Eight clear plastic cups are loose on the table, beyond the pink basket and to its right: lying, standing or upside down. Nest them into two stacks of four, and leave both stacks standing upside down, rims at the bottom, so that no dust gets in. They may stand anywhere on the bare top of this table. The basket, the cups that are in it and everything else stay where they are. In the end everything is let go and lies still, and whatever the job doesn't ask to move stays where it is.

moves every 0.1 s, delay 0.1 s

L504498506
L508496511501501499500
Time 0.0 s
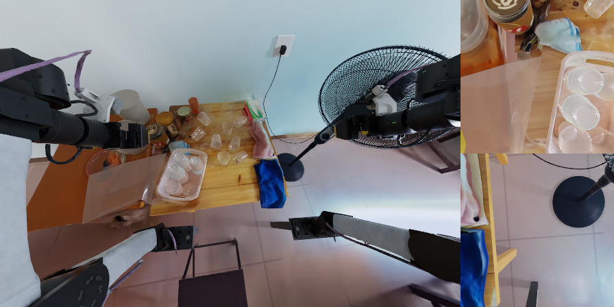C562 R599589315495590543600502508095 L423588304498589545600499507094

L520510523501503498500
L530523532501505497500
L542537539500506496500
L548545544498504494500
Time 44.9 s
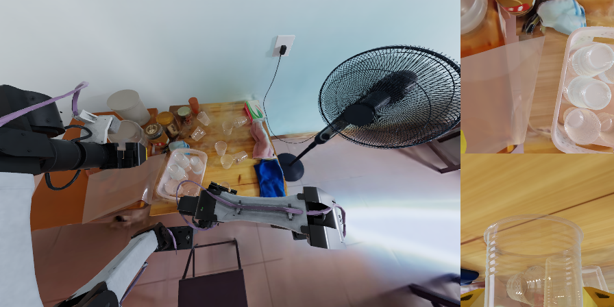C562 R496646283516582555406496533053 L422594295498589546600499506093

R512502505504500493500
R511502505504500493500
R511501505504500493500
R511501505504500493500
R511500505504500494500
R511500505504500494500
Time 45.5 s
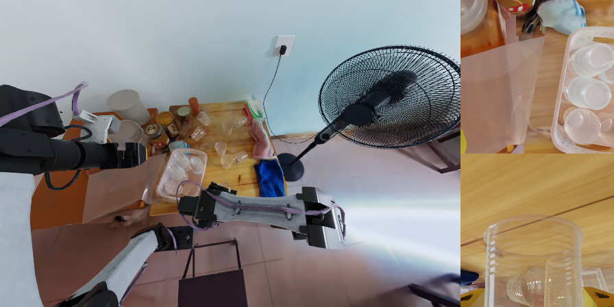C562 R496647283517582555406497533053 L422594295498589546600499506093

R511500505504500494500
R511500505504500494500
R511500505504500494500
R511500505504500494500
R511500505503500494500
R510501504503500494500
R508501503502500496500
R506501503501500497500
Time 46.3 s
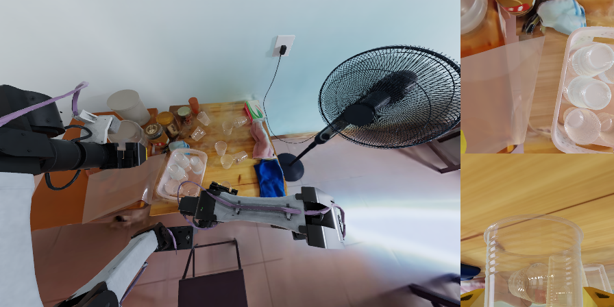C562 R497647284519580557406499533053 L422594295498589546600499506093

R505501502
R504500502
R504500502
R504500502
R504500502
R504500502
R503500502
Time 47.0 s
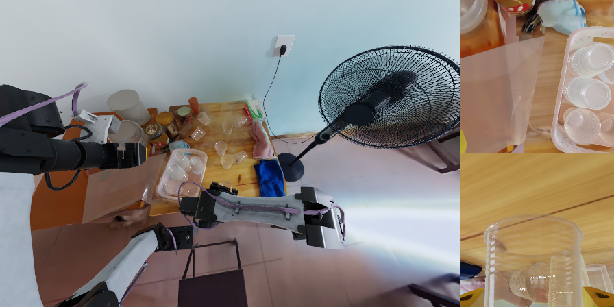C562 R498647284520580557406500533053 L422594295498589546600499506093

R502500501
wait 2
R499502501
R498505501501500501500
R497507501
R497510501
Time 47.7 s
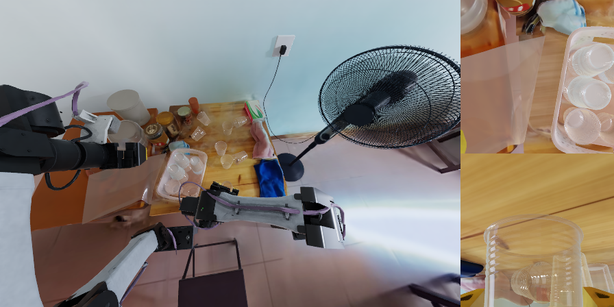C562 R498647284521579557406501533053 L422594295498589546600499506093

R495510502502500502500
R495509502502500503500
R495509502502500503500
R495510502501501503500
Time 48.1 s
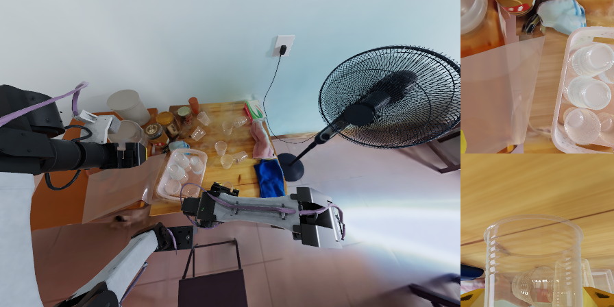C562 R499650284521578558406502533053 L422594295498589546600499506093

R494509502501501503500
R494510501501501503500
R495510501501501503500
R495509501501501503500
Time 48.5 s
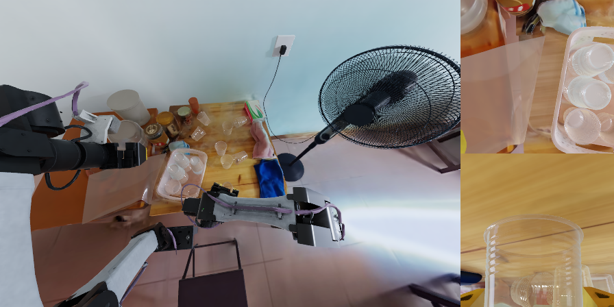C562 R499652285521578559405501533053 L422594295498589546600499506093

R495510501501501503500
R495510501500501503500
R495510501500501503500
R495512500500501503500
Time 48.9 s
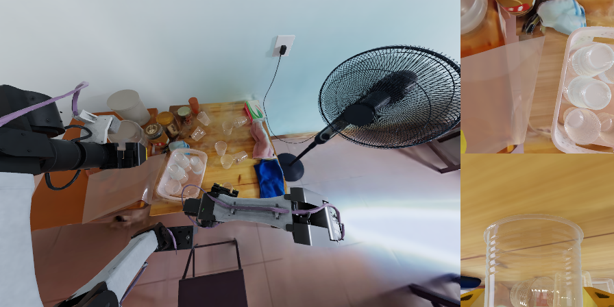C562 R499654285521578559405501533053 L422594295498589546600499506093

R500500500500500500500
hold
hold
hold
R501500500500500500521
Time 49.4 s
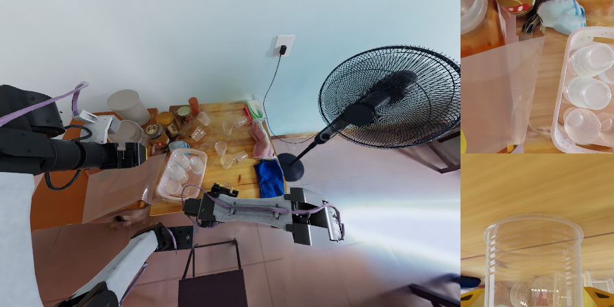C562 R499654285521578559405501532053 L422594295498589546600499506093

R502500499500500499521
R503488495498500499513
R503475492
R502459492491502501500
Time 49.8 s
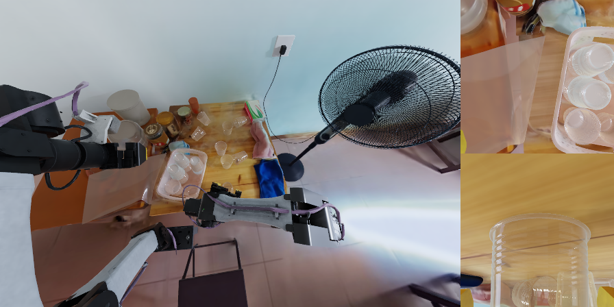C562 R500654285523577559405504532073 L422594295498589546600499506093

R499445493484505505500
R501438506475513513500
R509438517469520518500
R517448527465524523500
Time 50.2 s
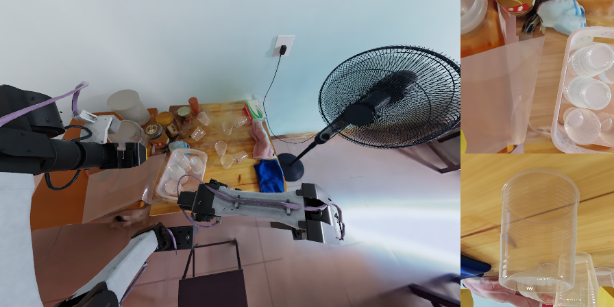C562 R499642285524585546408505539073 L422594295498589546600499506093

R518459526464524525500
R514470521464522529500
R507473520464521532500
R504482521464522533500
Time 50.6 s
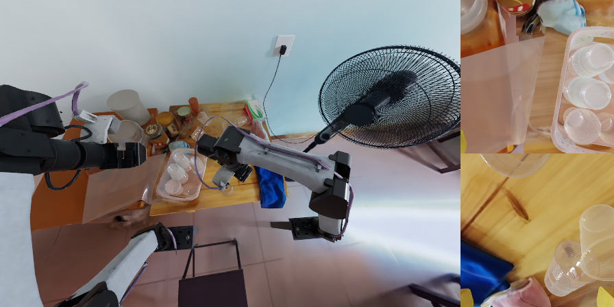C562 R509633301514598511424504564073 L422594295498589546600499506093

R502488523464522533500
R501489527466522535500
R499491531468522537500
R500498534470522537500
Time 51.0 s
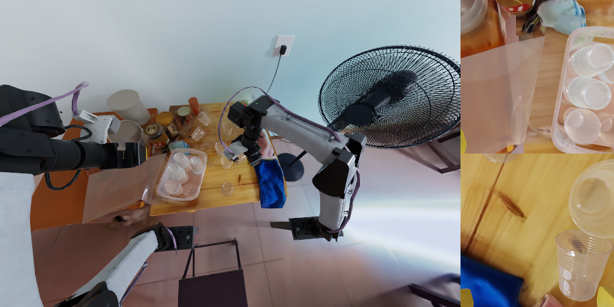C562 R517633313486597478444510582073 L422594295498589546600499506093

R502502537473522537500
R500505536480519535500
R499508533486516532500
R492509520492510524500
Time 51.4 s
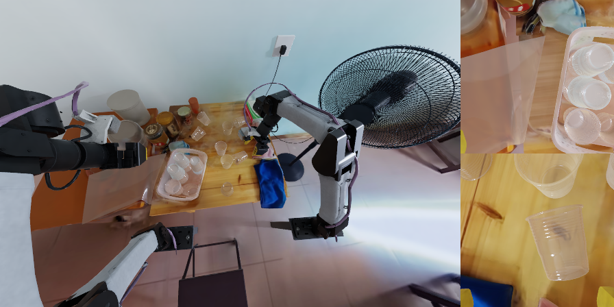C562 R525638326454581463464521591073 L422594295498589546600499506093

R485510509497504518500
R481504501500500512500
R483500500502499509500
R485496501502499508500
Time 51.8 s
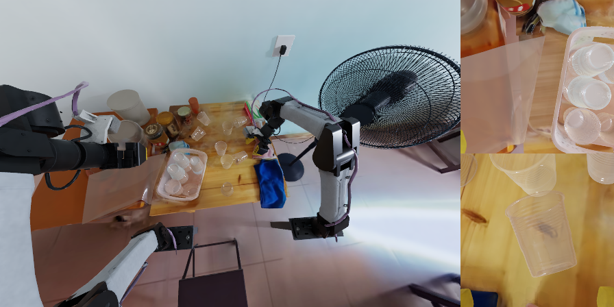C562 R526643329444574462467522592073 L422594295498589546600499506093

R487495501501499507500
R488493502501500507500
R489493501500500507500
R489493501500500507500
R489493501500500507500
R489493501500500507500
R489493501500500507500
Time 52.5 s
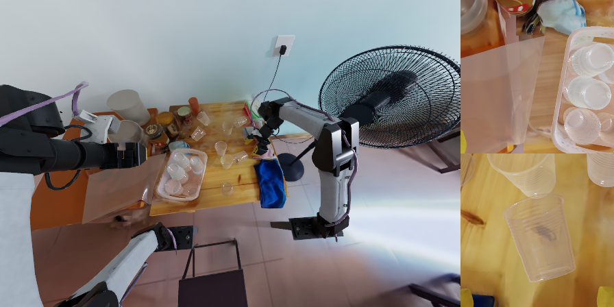C562 R525643329444574462467521592073 L422594295498589546600499506093

R490494501501500506500
R492495502501500505500
R495497502501500503500
R497498501
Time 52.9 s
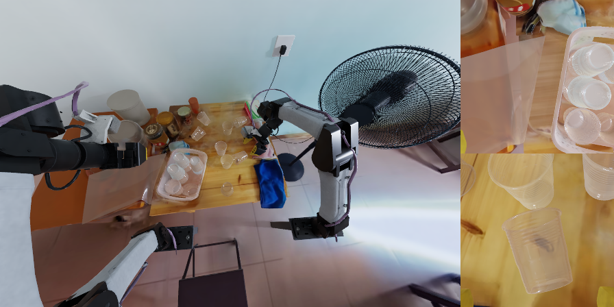C562 R523642329441572462466520592073 L422594295498589546600499506093

R498498501
R498498501
R498498501
R498498501
R499498501
R499498501
R499498501
R499498501
R499498501
R499499501
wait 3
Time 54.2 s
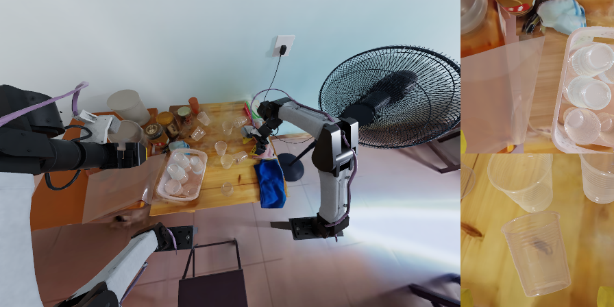C562 R522642329440571463466519592073 L422594295498589546600499506093

R496505498500499500500
R493510496
R488523492500497500500
R485535488499497500500
R486538490
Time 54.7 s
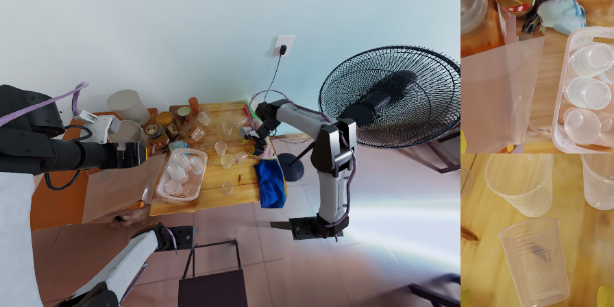C562 R520645328440571462463518591073 L422594295498589546600499506093

R489535493
R492524499
R494517501
R496512501
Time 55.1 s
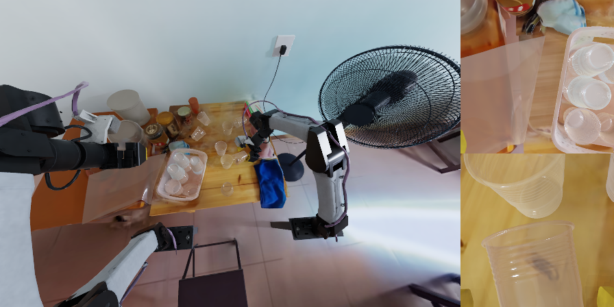C562 R516654325442571460461518590073 L422594295498589546600499506093

R497510499
R499509497498501499495
R500507497498501499495
R501506497497501498491
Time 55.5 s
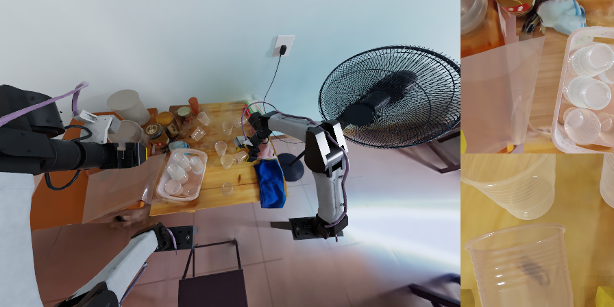C562 R515656326441571462461517591070 L422594295498589546600499506093

R501505497497501498491
R501505497497501498491
R501503497498501499491
R501502497498501499491
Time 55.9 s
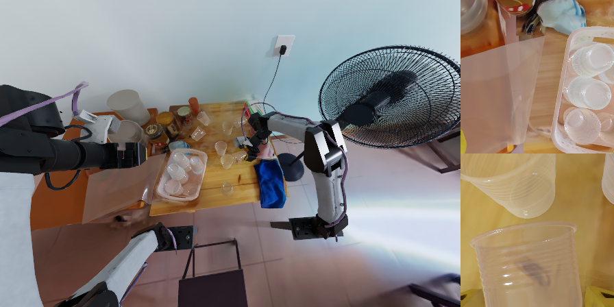C562 R515657325441571461461517590057 L422594295498589546600499506093

R501502497498501499491
R501502498498501499491
R501502498498501499495
R501502497498501499495
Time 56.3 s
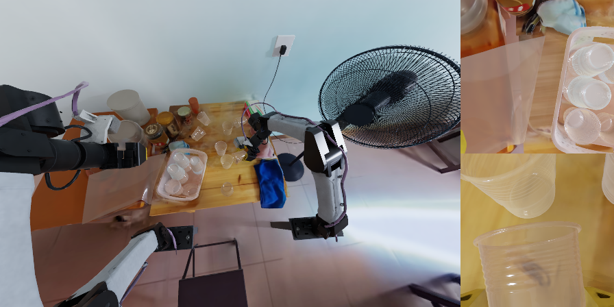C562 R515657325441571461461517590054 L422594295498589546600499506093

R506486500499502498495
R511470502501503497506
R515454503508498492500
R516439505517493488500
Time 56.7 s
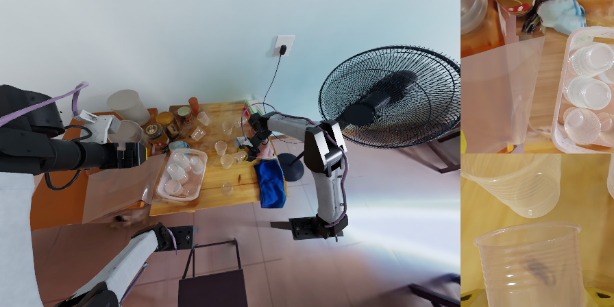C562 R516656324442571460461520590054 L422594295498589546600499506093

R514427509530487484500
R512425508537483480500
R507440494539478476500
R505457484539475474500
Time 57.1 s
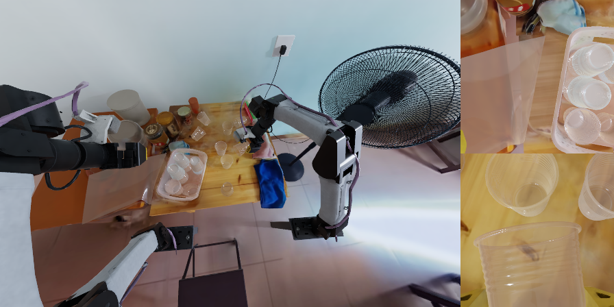C562 R516636328454585475451499587054 L422594295498589546600499506093

R503473479540475474500
R500479482543475476500
R498481485546476478500
R494478490548477482500
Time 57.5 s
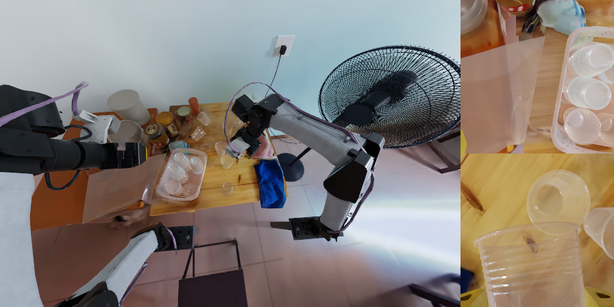C562 R511629316478597498425484565054 L422594295498589546600499506093

R491475492550478486500
R489471492552479489500
R486468489553481492500
R483465486553482494500
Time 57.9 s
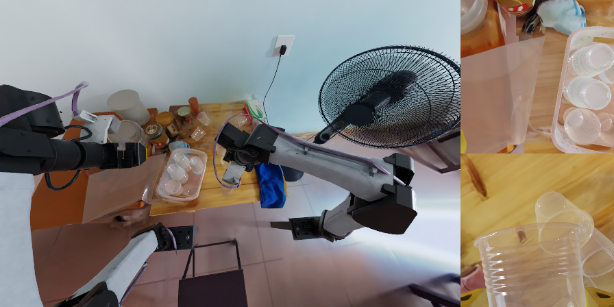C562 R507627304488594532407478530054 L422594295498589546600499506094

R481464482551484499500
R481465479548486502500
R483470479541490504500
R483474480535493507500
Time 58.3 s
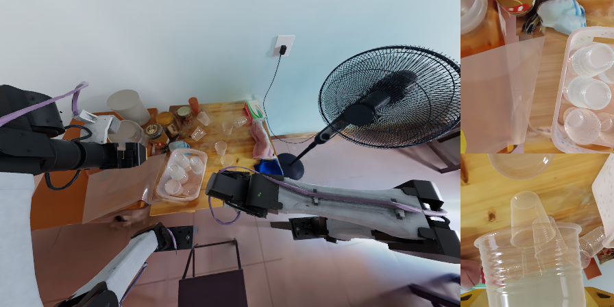C562 R500626290481576562402479495054 L422594295498589546600499506094

R490489492524497505500
R498504502516500502500
R503505509510503501500
R505506510506503500500
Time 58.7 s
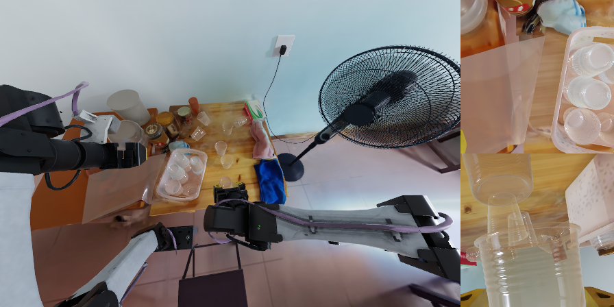C562 R497628282473565571404481481054 L422594295498589546600499506094

R504501509505503500500
R504497509505503501500
R503495509505504502500
R503495509505504502500
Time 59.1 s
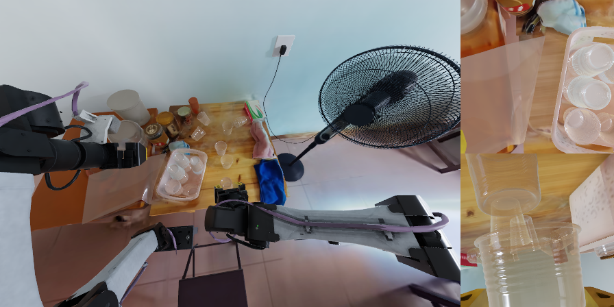C562 R497630282474565571403483480054 L422594295498589546600499506094

R504495509505504501500
R504495509505504501500
R504495509505504502500
R504495509505504502500
R504495509505504502500
R504495509505504502500
R504495509505504502500
R503494509505503501500
R502494507505503501500
R501495504503502501500
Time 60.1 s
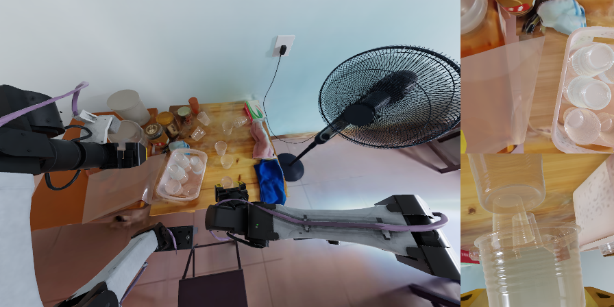C562 R498630283475563573403483482054 L422594295498589546600499506094

R501496502
R501497502
R501497502
R501497501
R500497501
R501497502
R501497502
R501497501
R501497501
R501497501
R501497501
R503504501504501500500
R505511501506501498500
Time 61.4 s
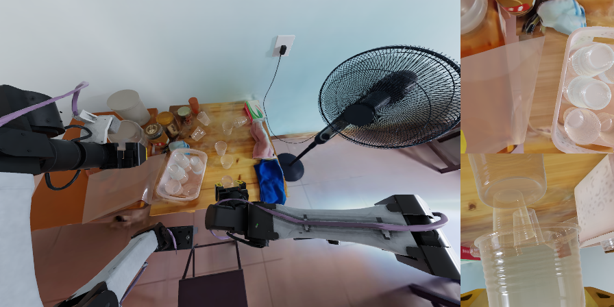C562 R498630284476562575403483482054 L422594295498589546600499506094

R504514500505500498500
R500513499503500499500
R496508498
R494505497
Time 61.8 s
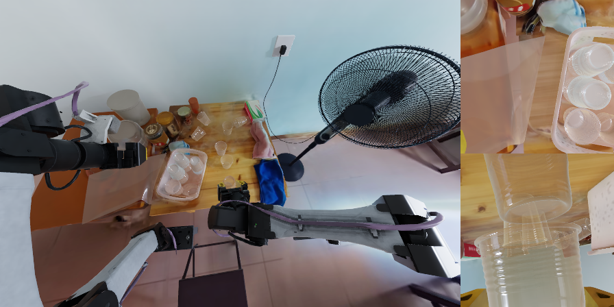C562 R500634285478560577402486483054 L422594295498589546600499506094

R496503497
R497503497
R498502497
R499502498
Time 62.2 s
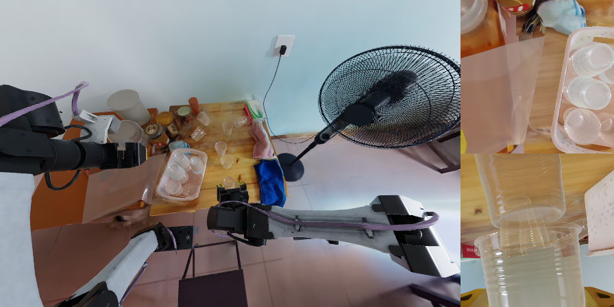C562 R499635285477559577403485483054 L422594295498589546600499506094

R499502497
R499502497
R499502498
R499502498
R499502498
R499502497
R499502497
R499502498
R500502498
R500502499
R500501499
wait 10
R499501498499500500500
R499501497
R499501497
hold
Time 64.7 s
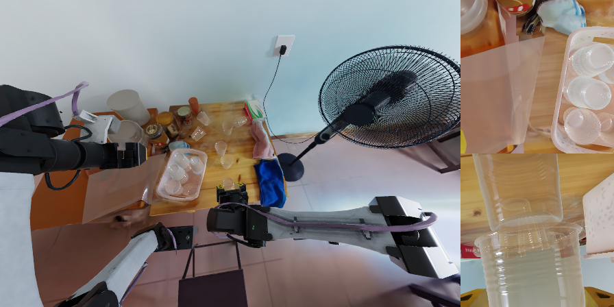C562 R499636284477559577403485482054 L422594295498589546600499506094

hold
hold
hold
hold
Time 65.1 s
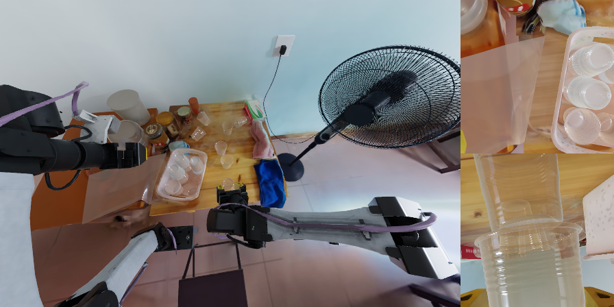C562 R499636284477559577403485483054 L422594295498589546600499506094

R499498500
R498498500
R498498500
R498498500
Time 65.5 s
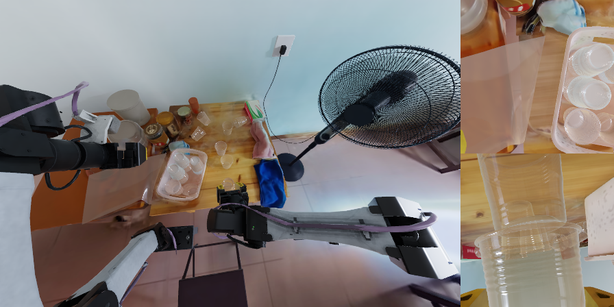C562 R499636284478560577402486483054 L422594295498589546600499506094

R498500501
R498503502499500500500
R498503502
R499506502499500499500
R499506501499500499500
R499507501499500498500
R499508501
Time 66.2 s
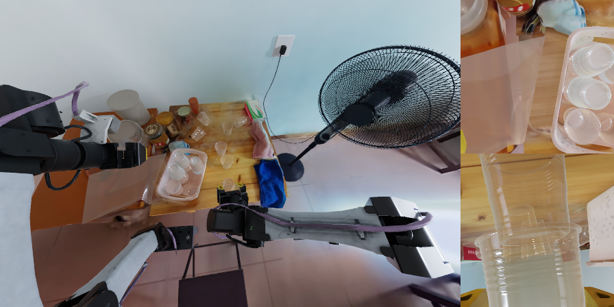C562 R500638284479560577402488483054 L422594295498589546600499506094

R499508502
R498509501
R498511501
R498508501
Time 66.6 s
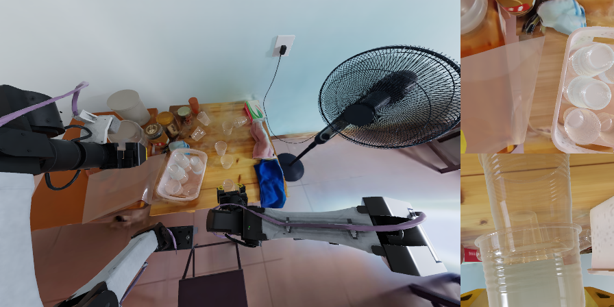C562 R499640284480560577402490483054 L422594295498589546600499506094

R499509501
R500510501498499502500
R501512501
R501513500
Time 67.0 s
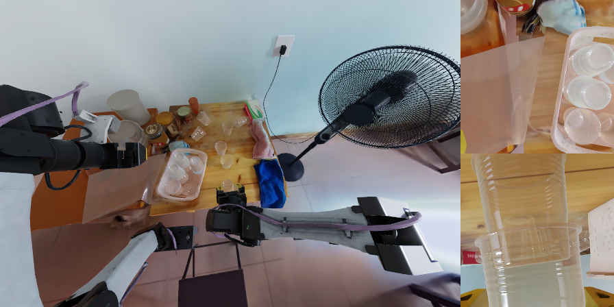C562 R499642284480560577402489483054 L422594295498589546600499506094

R499513500
R499513500
R500514500
R501514500497499500500
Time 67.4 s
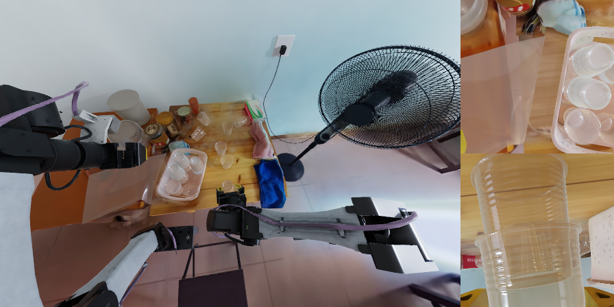C562 R499644284479560577402488483054 L422594295498589546600499506094

R501513500
R501513500
R500514500
R501514500
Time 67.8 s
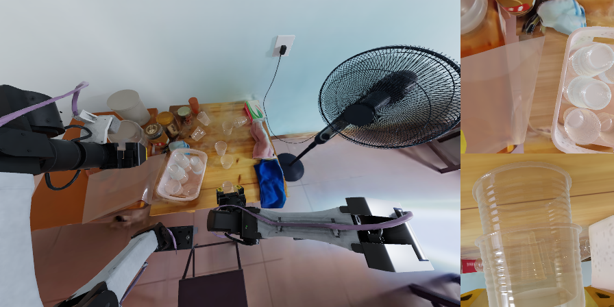C562 R498647283479561576402488483054 L422594295498589546600499506094

R501514500
R501514500
R502514500
R502515500
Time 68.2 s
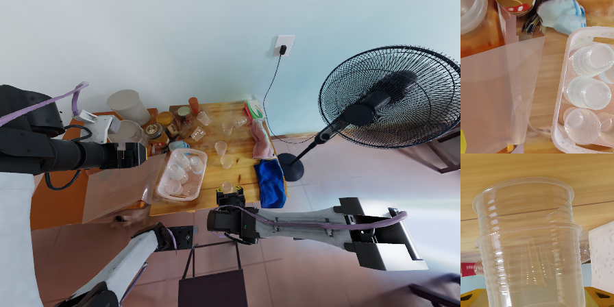C562 R498649284478560577402487483054 L422594295498589546600499506094

R503517500
R500500500500500500500
R500500500
hold
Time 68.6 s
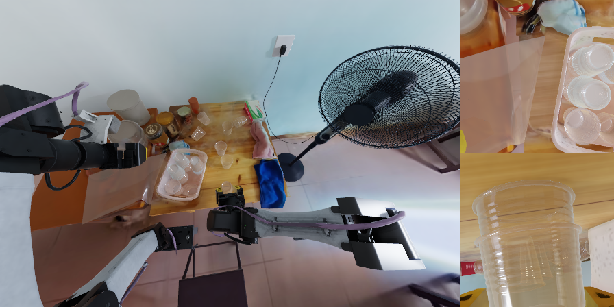C562 R498649284478559577402486483054 L422594295498589546600499506094

hold
R502501501500500499521
R503501501499500498521
R501490496498499501512
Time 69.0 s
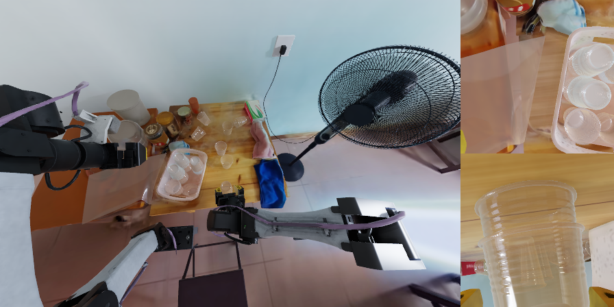C562 R498649284478560577402487483068 L422594295498589546600499506094

R498478491497499503500
R501466490490502512500
R502455489483505521500
R510455494475510531500
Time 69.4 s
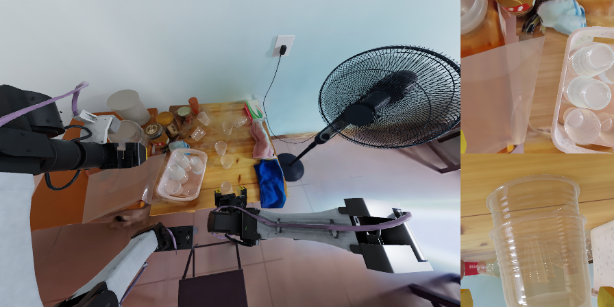C562 R499645282478562575402485484074 L422594295498589546600499506094

R515464497470514535500
R518476502466517537500
R516485502464518538500
R511488503464518540500
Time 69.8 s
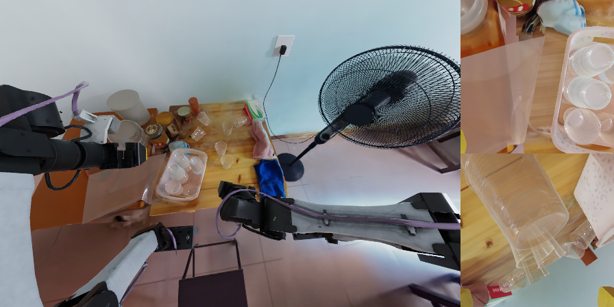C562 R504632284465570562413451507074 L422594295498589546600499506094

R507486503464518542500
R502483506465519543500
R499481507465518544500
R497480510466517545506
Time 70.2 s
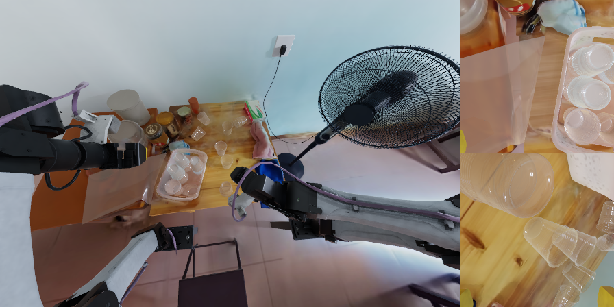C562 R511630289453574548441433545074 L422594295498589546600499506094

R497480511467517546506
R495478512468515548506
R493475514469513549500
R492478517469510549500
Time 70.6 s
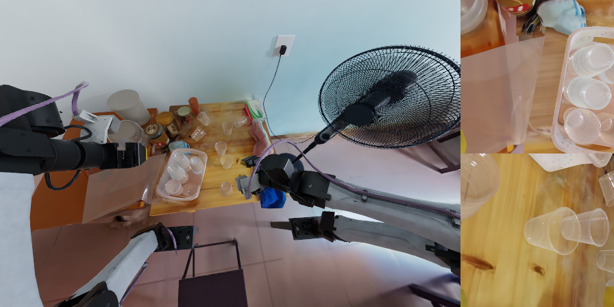C562 R515630295438568539481438576081 L422594295498589546600499506094

R491480519470508549500
R490485520471504548500
R490492521472501545500
R487493523477498540500
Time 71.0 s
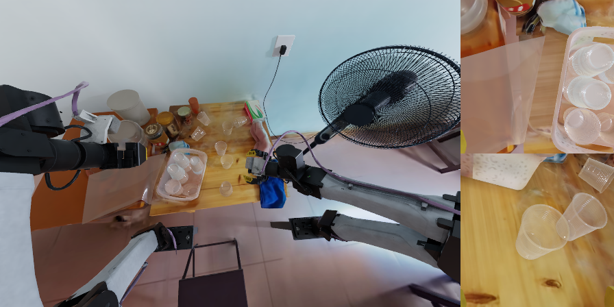C562 R518633305421552533516466593082 L422594295498589546600499506094

R484490525482495537500
R481491516488493528500
R481493509493492521500
R482487503499493514500
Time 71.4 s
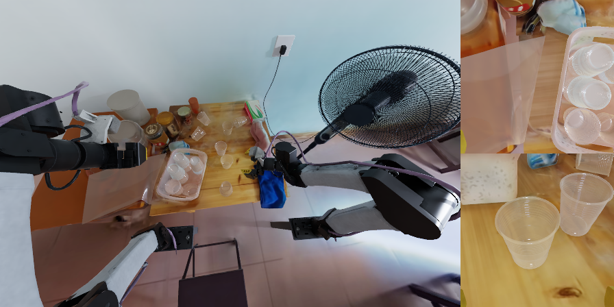C562 R516643312412540525526498597082 L422594295498589546600499506094

R485486500502494510500
R489484498503495508500
R491485498504495507500
R493485498504496506500
